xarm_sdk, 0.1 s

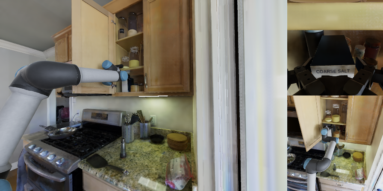R 812 129 660, 97 4 -26, 4 -100 0, 85. Camera -24 -474 476, 90 43 0, 43 -90 -2
arm.set_servo_cartesian([812.5, 129.4, 659.7, 179.7, -75.2, 2.5])
arm.set_gripper_position(846)

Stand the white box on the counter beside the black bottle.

arm.set_servo_cartesian([816.3, 130.4, 651.0, 179.8, -75.1, 2.5])
arm.set_gripper_position(847)
